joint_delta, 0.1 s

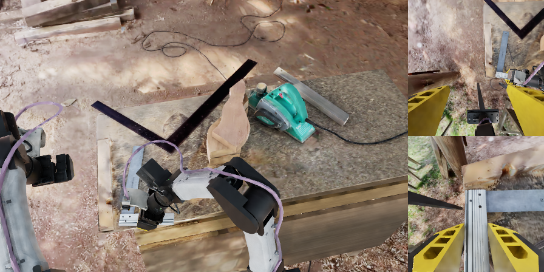R joints 41 104 58 -16 -22 -32, 265 78 34, 8 56 -83, 98 -20 -4, 36. L joints 13 78 97 -83 7 10, 279 272 298, 45 -2 -89, 0 -100 3, 94. Camera -249 -9 1003, 62 -12 -77, -20 -98 0

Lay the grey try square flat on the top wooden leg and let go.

R499490509511496499464
